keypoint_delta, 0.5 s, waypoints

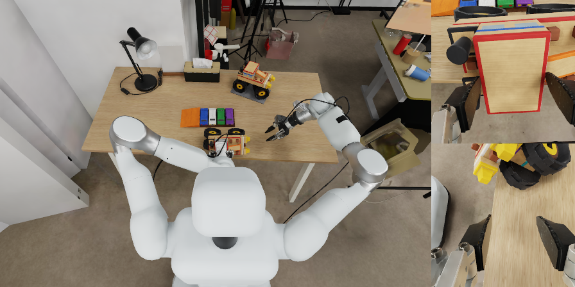R 252 1031 718, -64 77 -2, -3 0 100, 47. L 22 1032 635, 1 73 68, 100 -2 1, 63. Camera 1177, 0 84 55, 100 1 0

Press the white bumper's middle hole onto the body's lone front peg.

R500500500500500496500500505 L499490514490497504512496505
